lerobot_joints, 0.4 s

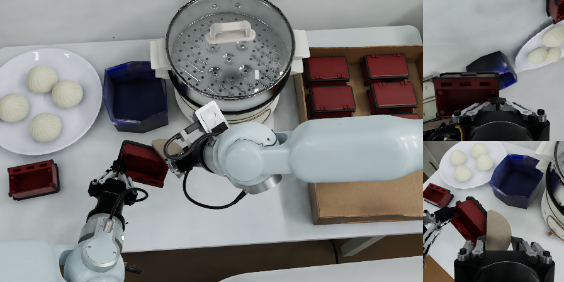R joints 25 57 -78 111 126 -19 43, 445 64 193, 34 42 -84, 54 -82 -20, 45. L joints -13 -33 97 -127 110 4 70, 454 180 181, 88 -6 -48, 23 92 30, 3. Camera 91 18 1094, 39 -3 -92, -8 -100 0
{"right_j1.pos": 24.9, "right_j2.pos": 57.0, "right_j3.pos": -77.6, "right_j4.pos": 111.3, "right_j5.pos": 126.0, "right_j6.pos": -19.5, "right_j7.pos": 42.8, "right_grip.pos": 50, "left_j1.pos": -13.1, "left_j2.pos": -32.6, "left_j3.pos": 97.3, "left_j4.pos": -127.1, "left_j5.pos": 110.2, "left_j6.pos": 3.8, "left_j7.pos": 69.6, "left_grip.pos": 3}

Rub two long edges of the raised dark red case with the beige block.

{"right_j1.pos": 24.4, "right_j2.pos": 57.4, "right_j3.pos": -77.8, "right_j4.pos": 110.8, "right_j5.pos": 125.5, "right_j6.pos": -19.1, "right_j7.pos": 42.7, "right_grip.pos": 0, "left_j1.pos": -13.1, "left_j2.pos": -32.6, "left_j3.pos": 97.3, "left_j4.pos": -127.1, "left_j5.pos": 110.3, "left_j6.pos": 3.8, "left_j7.pos": 69.6, "left_grip.pos": 0}
